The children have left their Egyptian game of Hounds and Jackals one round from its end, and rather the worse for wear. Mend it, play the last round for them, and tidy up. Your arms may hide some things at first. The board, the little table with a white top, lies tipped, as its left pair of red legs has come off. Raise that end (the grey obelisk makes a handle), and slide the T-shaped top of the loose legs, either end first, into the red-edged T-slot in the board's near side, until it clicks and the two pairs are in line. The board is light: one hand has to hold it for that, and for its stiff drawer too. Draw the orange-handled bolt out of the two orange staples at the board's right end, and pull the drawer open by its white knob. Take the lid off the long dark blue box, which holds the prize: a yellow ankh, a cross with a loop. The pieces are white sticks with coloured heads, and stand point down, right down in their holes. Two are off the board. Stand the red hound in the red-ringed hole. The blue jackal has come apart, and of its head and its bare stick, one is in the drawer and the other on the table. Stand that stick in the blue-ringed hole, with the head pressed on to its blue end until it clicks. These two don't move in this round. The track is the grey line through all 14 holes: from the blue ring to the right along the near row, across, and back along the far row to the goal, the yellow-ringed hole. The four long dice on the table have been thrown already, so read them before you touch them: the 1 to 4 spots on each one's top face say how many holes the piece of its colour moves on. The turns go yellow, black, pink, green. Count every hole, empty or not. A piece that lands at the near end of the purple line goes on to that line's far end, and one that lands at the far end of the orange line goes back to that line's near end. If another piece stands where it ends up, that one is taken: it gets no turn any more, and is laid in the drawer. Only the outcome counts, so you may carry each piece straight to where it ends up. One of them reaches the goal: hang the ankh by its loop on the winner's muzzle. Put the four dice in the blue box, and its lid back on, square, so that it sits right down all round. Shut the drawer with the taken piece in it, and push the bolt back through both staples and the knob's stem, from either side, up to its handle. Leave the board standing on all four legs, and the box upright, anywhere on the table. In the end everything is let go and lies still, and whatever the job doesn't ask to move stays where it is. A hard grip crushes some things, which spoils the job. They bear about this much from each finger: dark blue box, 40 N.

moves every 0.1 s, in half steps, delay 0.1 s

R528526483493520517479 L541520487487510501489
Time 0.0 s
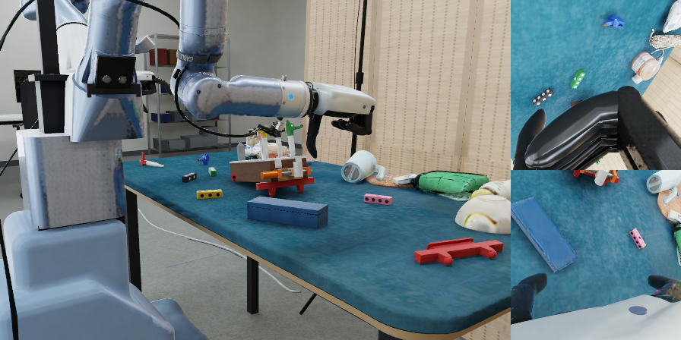C510 R538519452507574567583459537102e487447390 L419505618568573494558451566101e350438585

R556552463484542535478 L584540473473518501489
R566560463482548541474 L604548464467522502485
R565558469483548542485 L604548464469522503490
R563556468486548539476 L603548466469524503487
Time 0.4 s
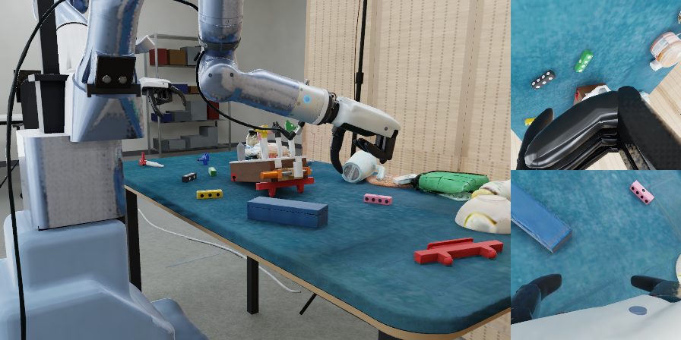C510 R548530444506584555598483514068e493443395 L434513613566570473566464566084e358439590

R563552468488550535483 L605548467469524503492
R554542464492554526490 L603548469469522503487
R542532466497558515500 L604548464469522503491
R526526462501564506500 L604550464471524504487
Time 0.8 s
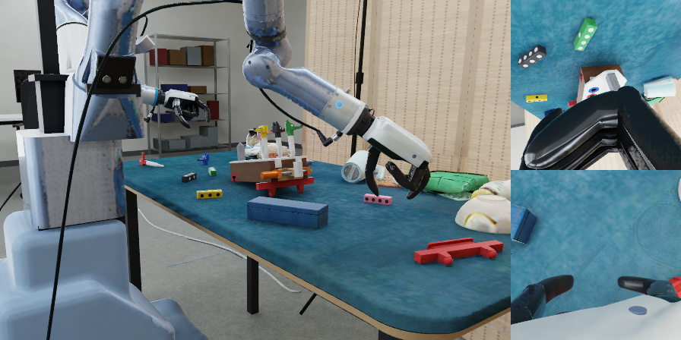C510 R559541435506589545597505477044e502442407 L455523606559561447576480562065e372443594

R518518459502568497500 L605550463471524504491
R512516457501566496500 L602550463471524504487
R509518458501566496500 L602550461471526504491
R512518457502568494500 L577546458483520503494
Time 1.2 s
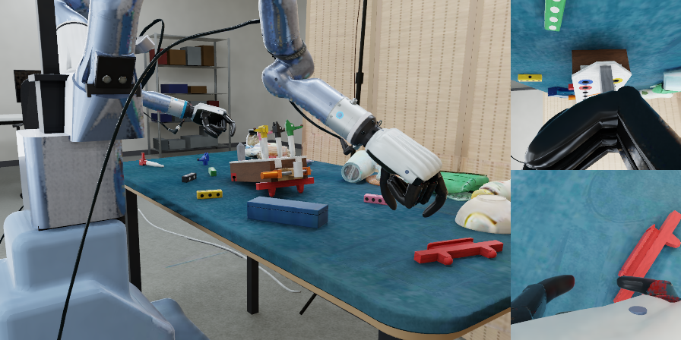C510 R563545426526589538576505435044e506450417 L476532600549546426585496553046e388451595

R510518456502568494500 L554540452493514503500
R509520462502558494500 L525524466494504501500
R507522468501548496500 L510508485
R504530483501528498500
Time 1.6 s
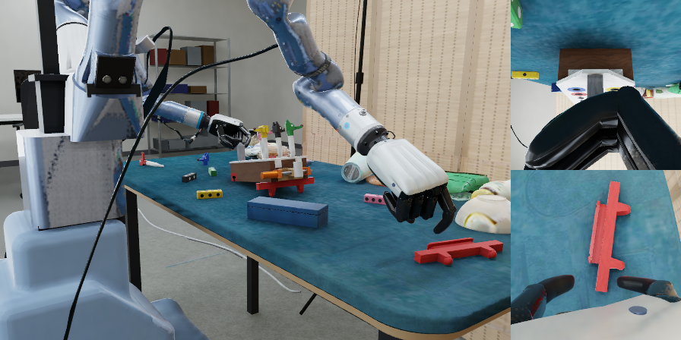C510 R565548418544587523542503409044e507460427 L486538592542542419589499546043e398459593

R502534494501512498500
R499524502
R499508502
R502500501
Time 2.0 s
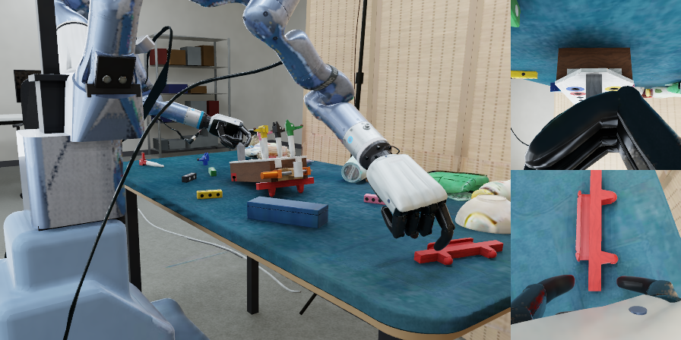C510 R565553416546587519533503406044e506466432 L486538592542542420589499546043e398459592

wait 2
R499514504 L506508492
R501528506 L510514482
R499536509 L513516477
R500536507 L514514480
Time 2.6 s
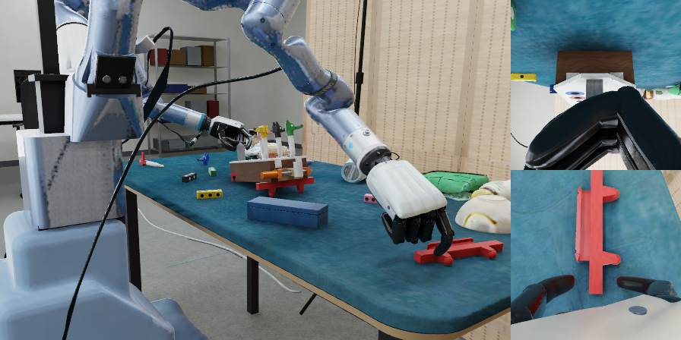C510 R566556417546587520533504406044e505468434 L487540590542542420589499546042e398460592

R499522504 L509510487
R499508502 L505502496
R501500498500500500460 L503498502503500499460
R501500498500500500460 L502498501503500499460
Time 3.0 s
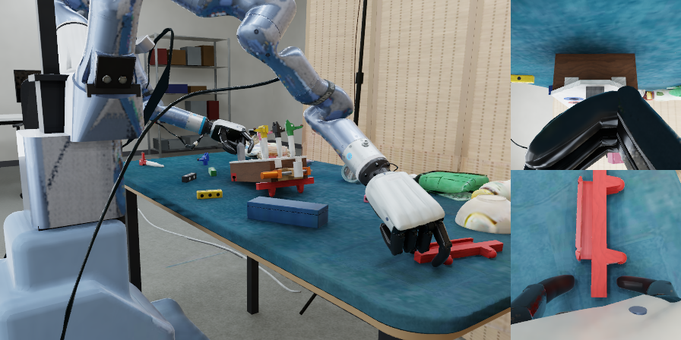C510 R565560417546587520533504406029e504471437 L488542588542542420588500547029e399462591

R501500498500500500490 L502498501500500500487
R500500500500500500490 L501496498500502500486
R500500500500500500490 L501498498500502500486
L503498499500500500486
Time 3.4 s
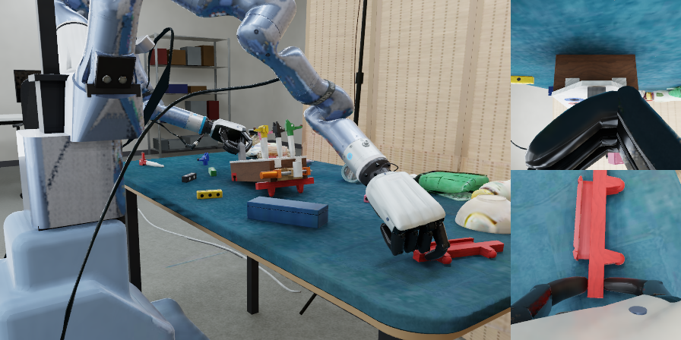C510 R566560417546587520533504406014e504471437 L488542588542542420589500546018e399462591

hold
hold
hold
hold
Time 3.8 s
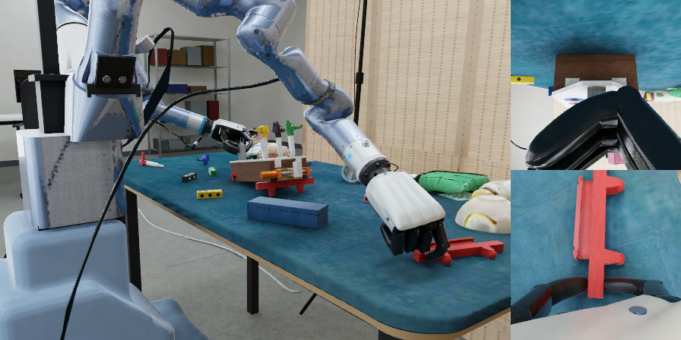C510 R566560417546587520533504406014e504470437 L488542588542542420589500546018e399462591

R497468501
R496438502
R469436520507502507490
R438452545518502517490
R414466562523500523490
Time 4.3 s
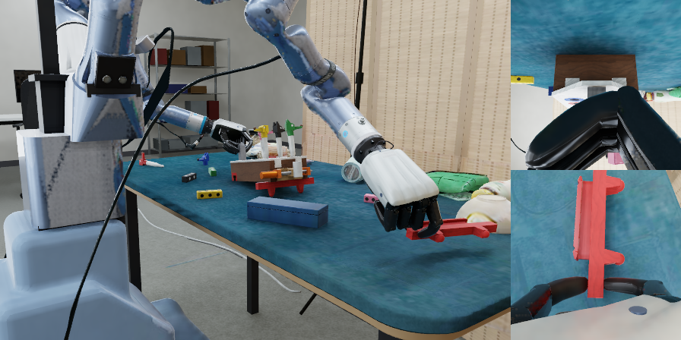C510 R561551421542588523533508406014e507463430 L488542588542542420589500546018e399462591

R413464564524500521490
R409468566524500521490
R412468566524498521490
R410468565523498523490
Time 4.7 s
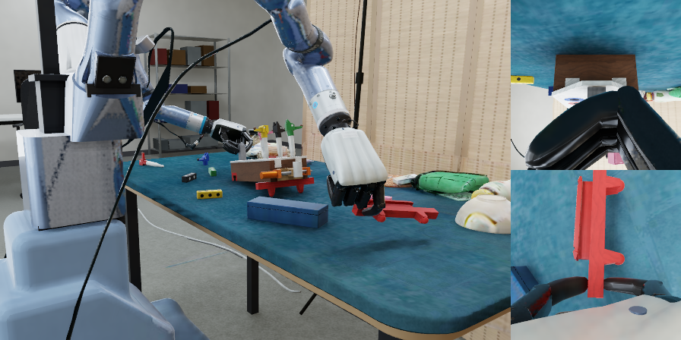C510 R542545434528588538530529409012e508455422 L488542588542542420589500546018e399462591

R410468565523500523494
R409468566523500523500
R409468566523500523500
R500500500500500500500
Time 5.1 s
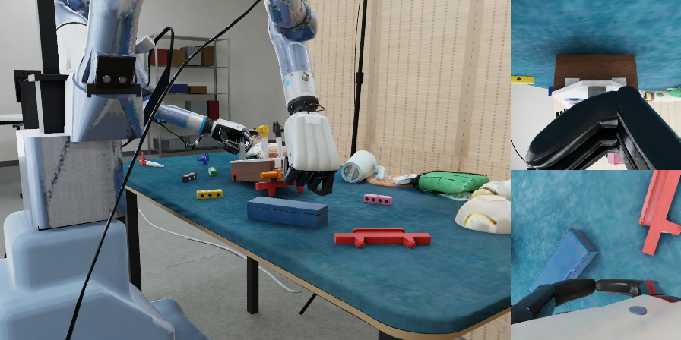C510 R523539447513584552523548415000e507451419 L488542588542542420589500546018e399462591

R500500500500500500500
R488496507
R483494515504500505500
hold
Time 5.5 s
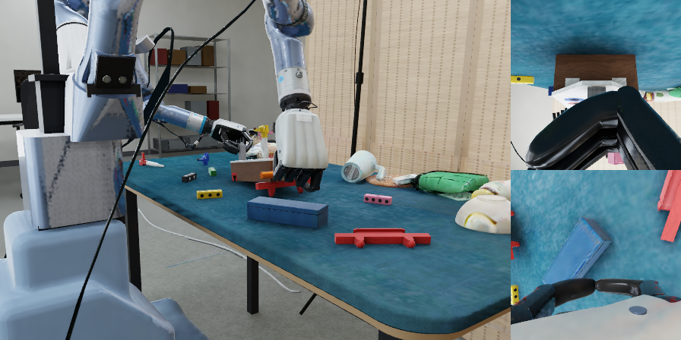C510 R521539449511584553522550416000e507452419 L488542588542542420589500546018e399462591

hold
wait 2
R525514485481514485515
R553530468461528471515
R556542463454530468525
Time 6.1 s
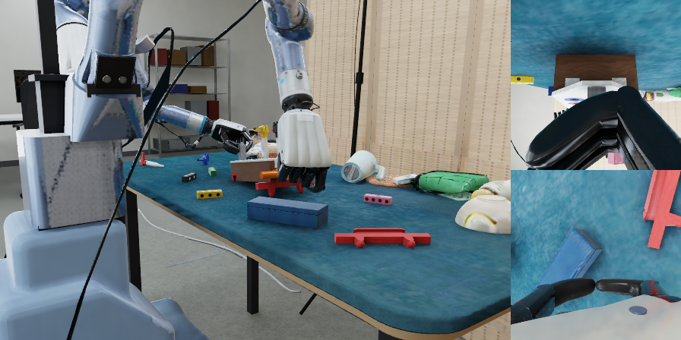C510 R525540447523587544518541411005e508454424 L488542588542542420589500546018e399462591

R558542462452532467518
R547542467459528475519
R538540473469522479513e473548603
R519540486483512489508e475534568
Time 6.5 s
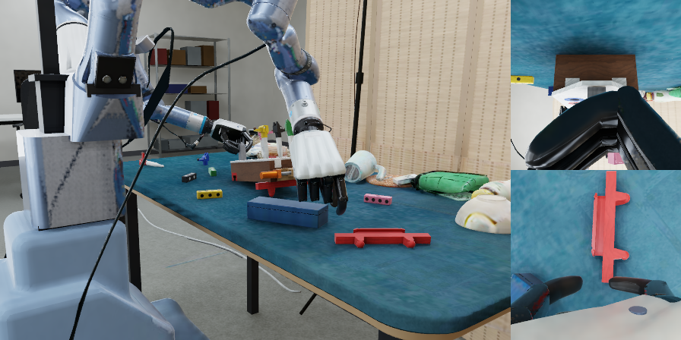C510 R536548440547588511503510401029e507465444 L488542588542542420589500546018e399462591

R507540497493504495500
R500524500
R500508500
hold
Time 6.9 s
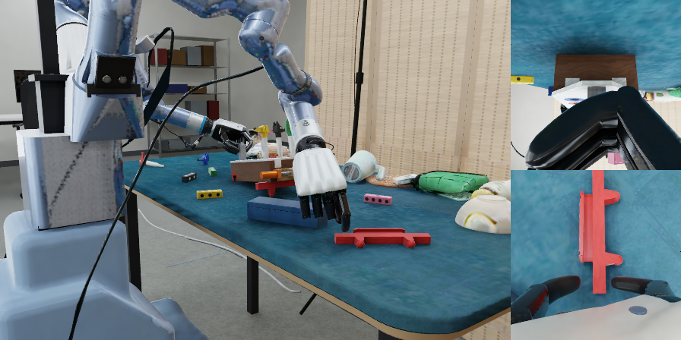C510 R538554439550586504499505400032e503470452 L488542588542542420589500546018e399462591

hold
R501512498
R501526498
R500534500502498501500
R500534500
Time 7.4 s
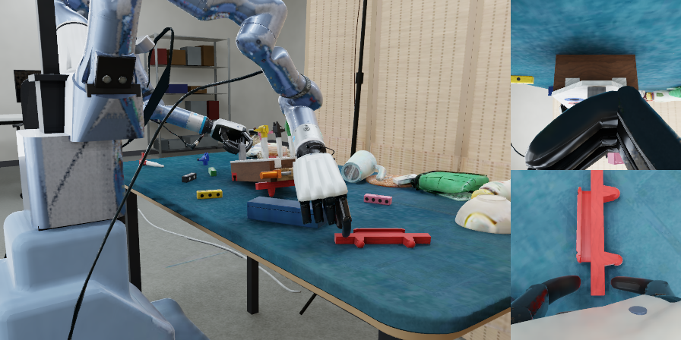C510 R538557438550586504500505400032e502472454 L488542588542542420589500546018e399462591

R500520500
R499508502
R502500501500498500465
R502500501500498500465
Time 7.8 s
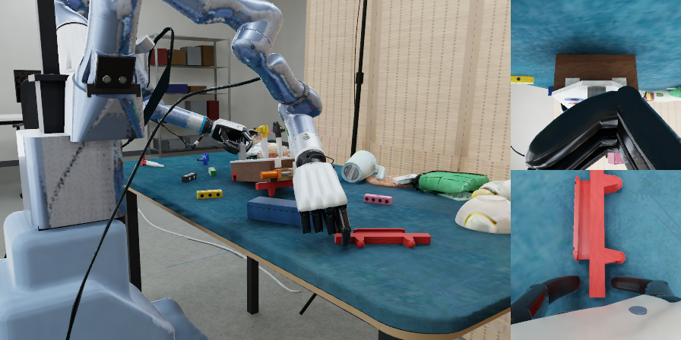C510 R538560438550586505500506400023e500474455 L488542588542542420589500546018e399462591

R500500500500498500490
R500500500500500500490
R500500500500500500490
hold
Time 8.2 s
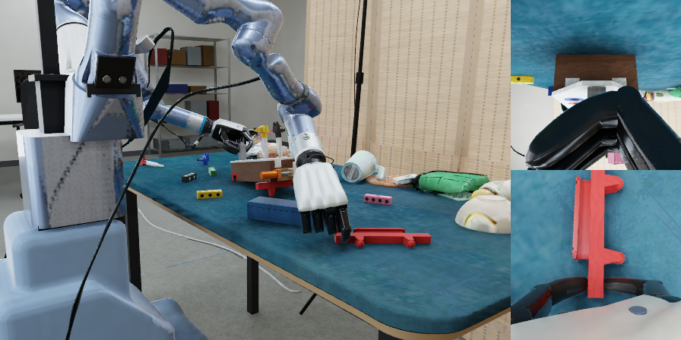C510 R538560438550586505501506400014e500474455 L488542588542542420589500547018e399462591

hold
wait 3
R500484500
R500468500
R502454497
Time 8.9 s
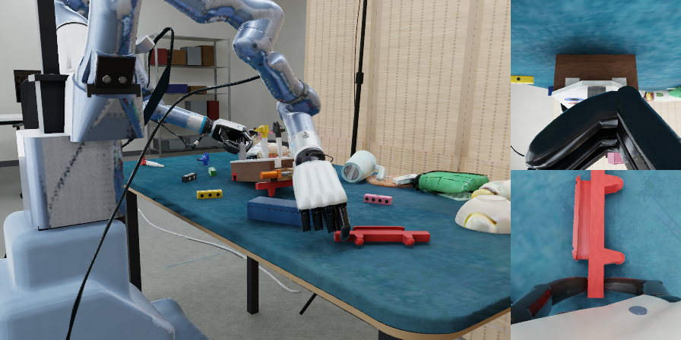C510 R538559439550586506501506400014e501473454 L488542588542542420589500547018e399462591

R501452498
R501450498
R501450498
R501470498
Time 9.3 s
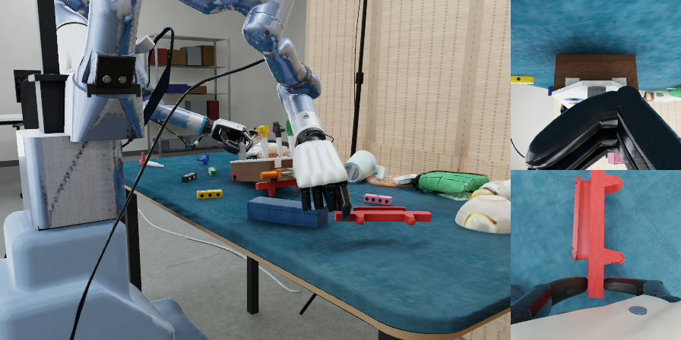C510 R538549439550586505501506400014e505467450 L488542588542542420589500547018e399462591

R501490498
hold
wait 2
R461482522512506511490
R421464541525514520490
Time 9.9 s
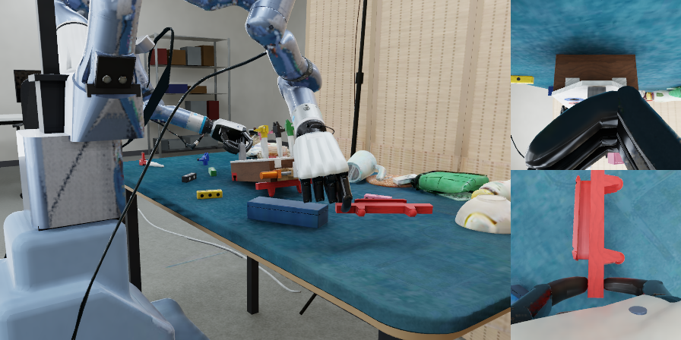C510 R536546439549587506500507400014e507465447 L488542588542542420589500547018e399462591

R406454550531516526490
R406454550531514526490
R407454551530514523490e513454460
R406456550532514524490e511450462
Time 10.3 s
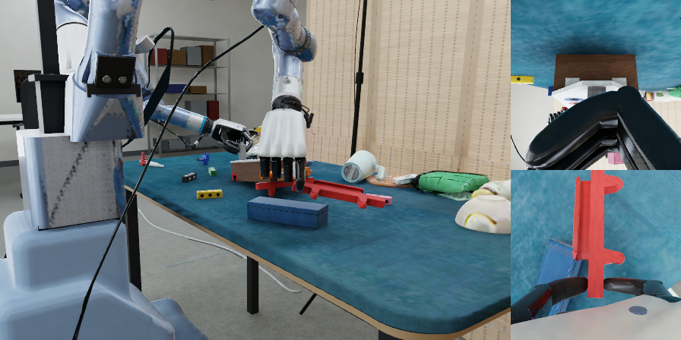C510 R517538449535591520485526405014e509459438 L488542588542542420589500547018e399462591

R409454549532514524490
R407456551532514524490
R408458553533514523490
R407460555533512523490e499472463
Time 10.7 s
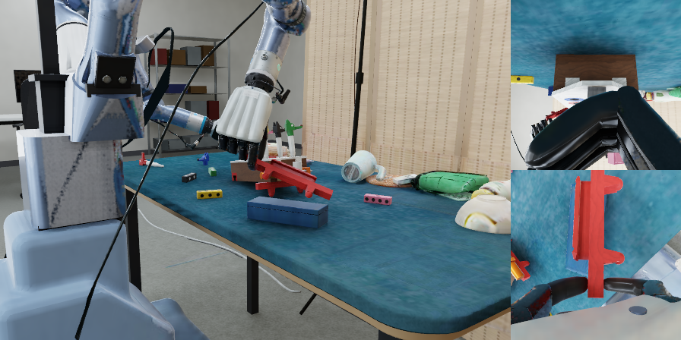C510 R498529459523590537469543415014e510453431 L488542588542542420589500547018e399461591

R415466568535504516490e500472476 L502486497505500503490
R425474575536498508490 L503474492510500507490
R430482588539488503490 L507466490512500508490
R434486598542480499490 L507468490510500507490
